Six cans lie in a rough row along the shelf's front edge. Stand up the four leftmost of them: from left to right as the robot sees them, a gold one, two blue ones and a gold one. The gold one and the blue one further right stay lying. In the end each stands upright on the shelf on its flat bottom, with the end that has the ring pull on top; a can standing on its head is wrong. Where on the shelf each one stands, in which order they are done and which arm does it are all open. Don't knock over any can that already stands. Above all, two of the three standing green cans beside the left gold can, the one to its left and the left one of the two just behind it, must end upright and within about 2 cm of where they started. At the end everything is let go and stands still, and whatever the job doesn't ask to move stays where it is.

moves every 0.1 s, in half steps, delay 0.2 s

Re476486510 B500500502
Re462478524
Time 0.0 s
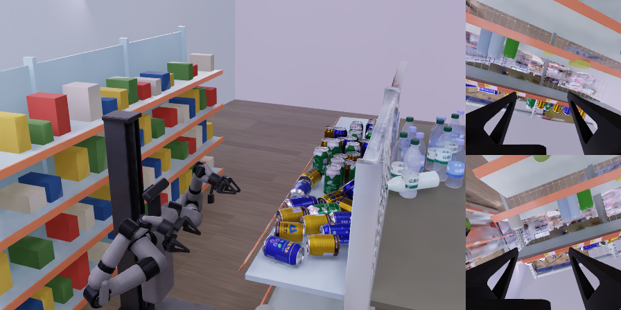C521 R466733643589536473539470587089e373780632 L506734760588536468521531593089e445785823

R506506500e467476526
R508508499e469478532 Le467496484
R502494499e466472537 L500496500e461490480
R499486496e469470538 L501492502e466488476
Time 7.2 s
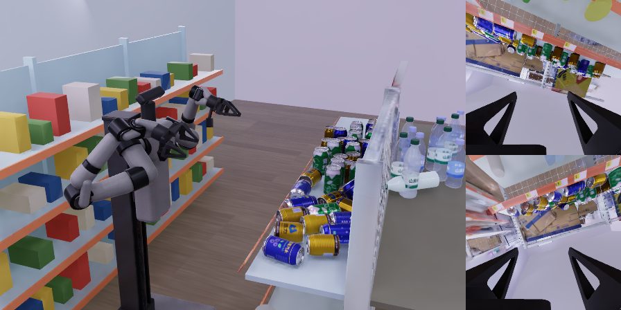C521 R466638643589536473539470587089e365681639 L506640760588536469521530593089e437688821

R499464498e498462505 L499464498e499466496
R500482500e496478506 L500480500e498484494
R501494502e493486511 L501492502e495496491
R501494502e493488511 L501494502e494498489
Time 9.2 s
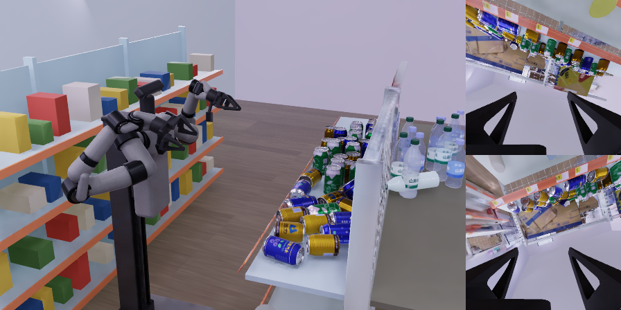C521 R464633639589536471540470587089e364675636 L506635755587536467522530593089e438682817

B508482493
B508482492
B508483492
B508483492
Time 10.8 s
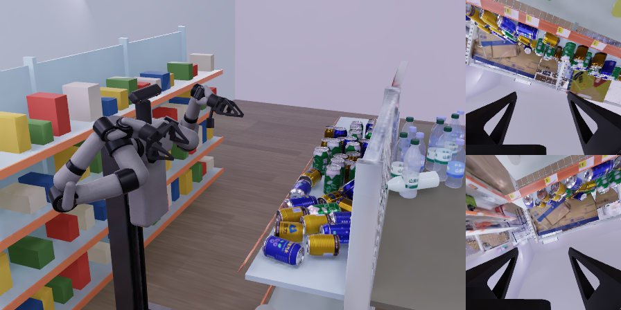C521 R459633615587536466545470584089e358675619 L508635728585536462528530591089e443682795

B508483492
B508483492
B508483493
B508482493
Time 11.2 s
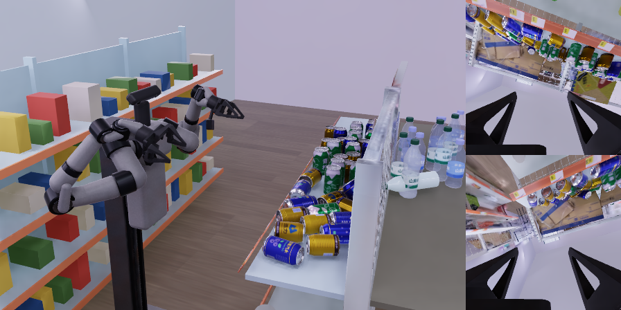C521 R457633609586536464547470583089e356675615 L508635722584536460529530591089e445682789

B508482493
B508482492
B508482492
B508483492
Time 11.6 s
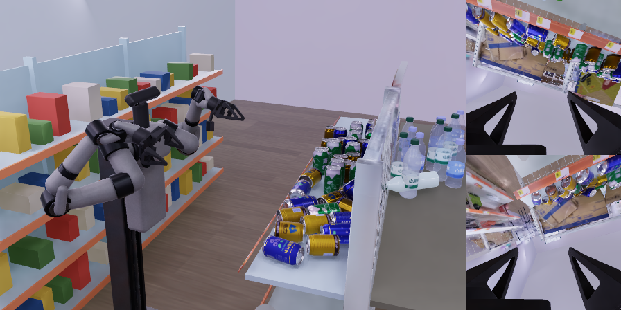C521 R455633604586536463548470582089e355675610 L508635715584536459531530590089e446682783

B508483493
B508483493
B508482493
B507482492
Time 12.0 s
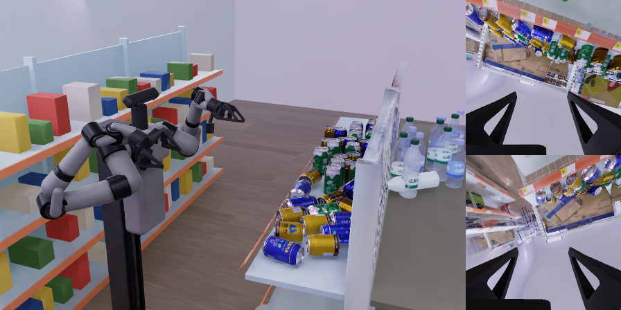C521 R453633598585536462549470581089e353675606 L508635709583536458532530590089e447682778

B507482492
B508482492
B508483492
B508483493
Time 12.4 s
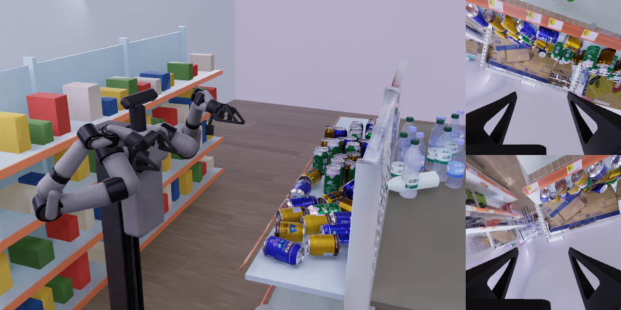C521 R451633592584536460551470581089e351675602 L508635702582536456534530589089e448682772

B508483493
B508483493
B508482492
B508482492
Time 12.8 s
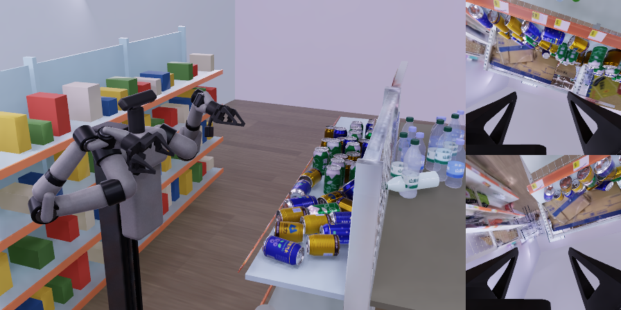C521 R449633587584536459552470580089e349675599 L507635696582536455535530589089e448682767

B508482492
B508483492
B508483493
B508483493
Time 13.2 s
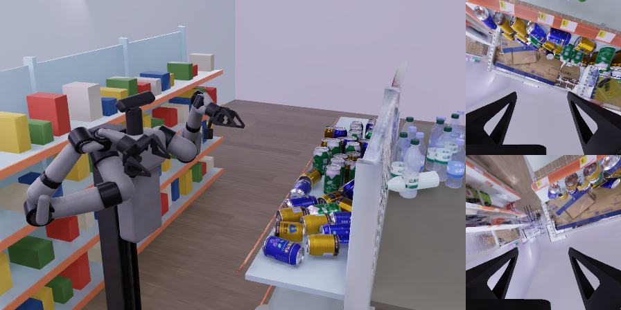C521 R447633581583536458553470579089e347675594 L507635689581536454537530588089e449682761

B508483493
B508482492
B508482492
B508482492
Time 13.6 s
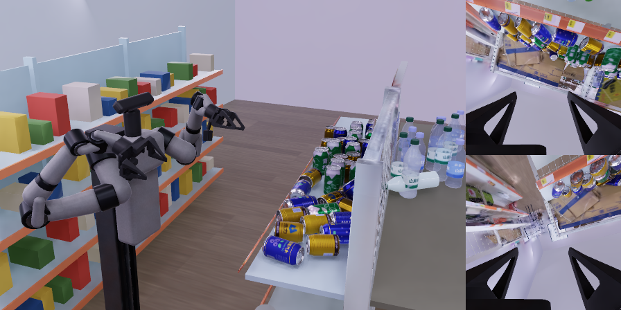C521 R445633575582536456555470578089e345675590 L506635682580536452538530587089e450682755

B508483492
B507483493
B507483493
B507483493
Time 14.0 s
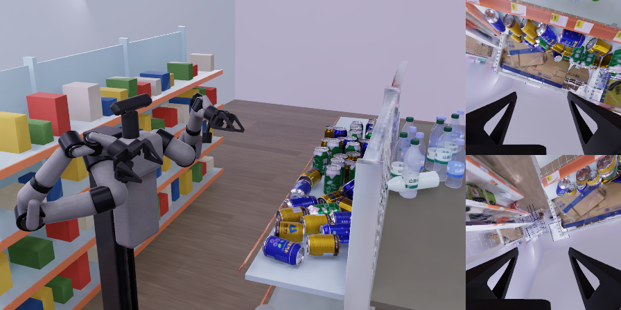C521 R442633570582536455556470577089e343675586 L506635676579536451540530587089e450682750

B508482492
B508482492
B507487495
B505492497
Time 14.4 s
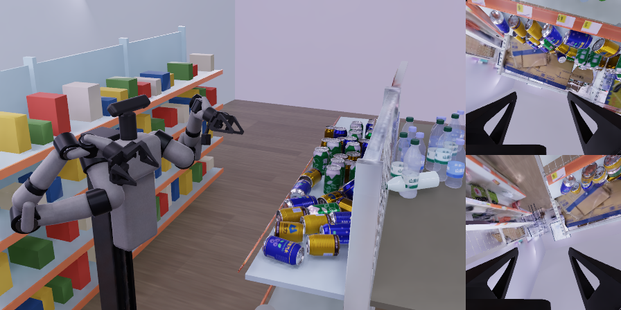C521 R440633564581536454557470576089e341675583 L505635669578536450541530586089e451682745

hold
hold
hold
hold
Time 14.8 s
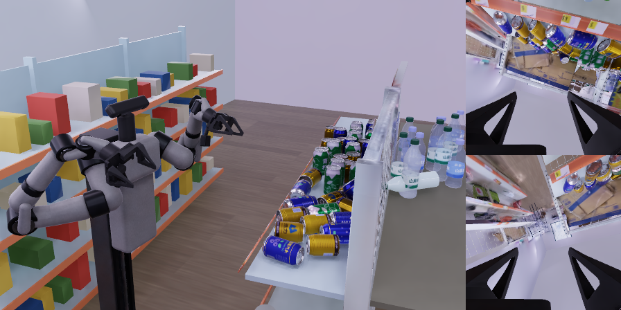C521 R439633562581536453558470576089e340675581 L505635667578536449541530586089e452681742

L511482507500494504500
L525466513500488512500
L550468523500474523500
L567480528500464531500
L580516533501462535500
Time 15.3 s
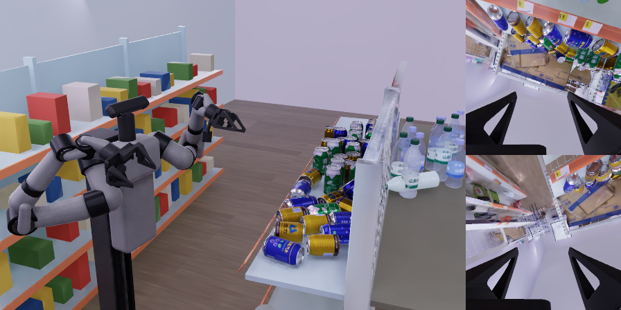C521 R439633562581536453558470576089e340675581 L510630670580543458529534590089e455676743

L587544537503460536500
L595570542503458538500e507466507
L596574544502456537500e510466505
L598590543503458538485
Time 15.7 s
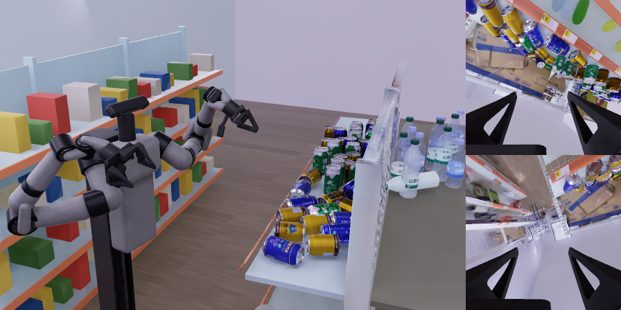C521 R439633562581536453558470576089e340675581 L528637677575563480493537593089e461667744

L598596543503458538485
L597590545502458537492
L596592544502458537500
L592594541504458540500
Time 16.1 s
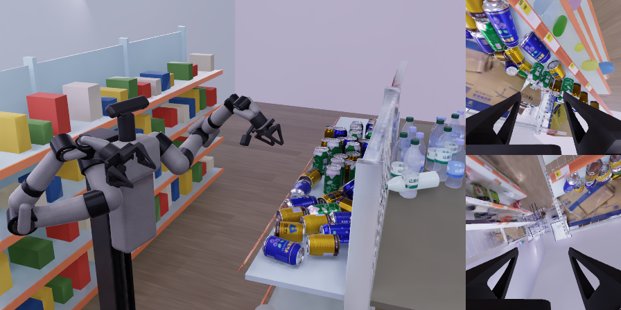C521 R439633562581536453558470576089e340675581 L548655687558581501456531584073e466660743

L588588539506458539500
R499496498 L582558536505460535500
R499496498 L576542530503460531500
L556522517500472523500
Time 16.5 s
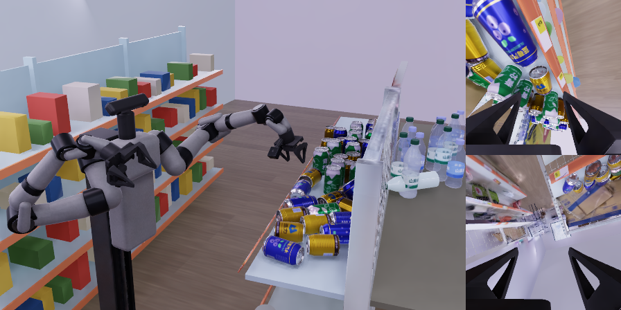C521 R439633563581536453557470576089e339674582 L564673695533593515429514569073e475652738

L538510507501484513500e535436462
L519500497500494504500e515454483
L510482494
L507478489496502493500
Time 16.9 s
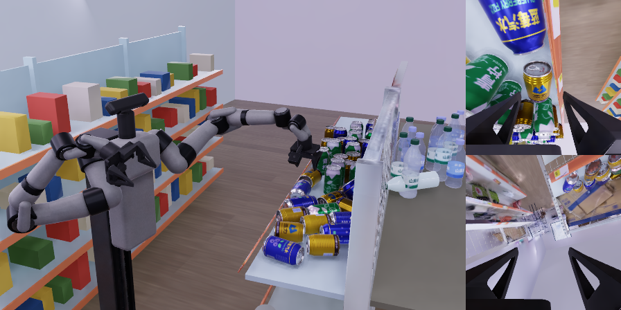C521 R439632562581536453557469576089e339674582 L574682700511597522415498553073e484642729

L502494496
L502498496
L503498498
hold
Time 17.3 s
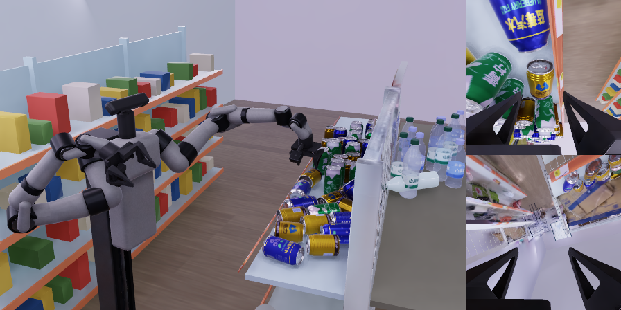C521 R439632562581536453557469576089e339674582 L575679699514597521416501554073e485640728

hold
hold
L508524502497502507507
L515552505495502515507
L512560511499502513505
